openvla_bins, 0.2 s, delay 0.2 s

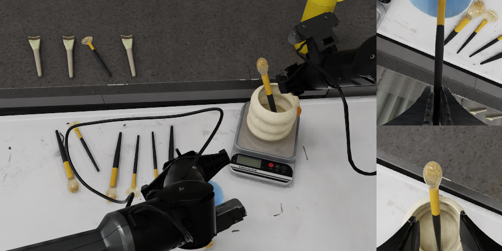R 200 -98 690, -34 -7 94, 87 -40 28, 38. L -8 66 622, -6 -18 98, -91 42 2, 6. Camera 717, 0 -59 -81

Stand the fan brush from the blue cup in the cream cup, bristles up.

114 131 117 118 117 134 97 130 121 123 136 136 103 0
